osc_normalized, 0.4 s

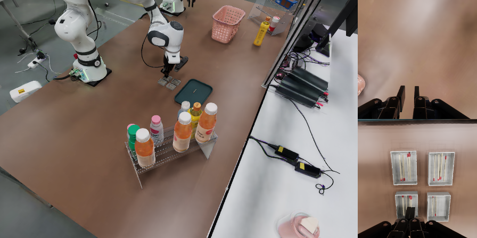R 395 -305 32, -16 1 -99, -5 -100 0, 1. L 320 124 292, 4 -7 -100, -80 -60 1, 18. Camera 888 -1139 884, -24 54 -81, 87 49 6

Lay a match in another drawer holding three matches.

[0.002, 0.003, 0.002, 0.000, 0.000, 0.000, 1.00, 0.000, 0.000, 0.000, 0.000, 0.000, 0.000, 0.59]
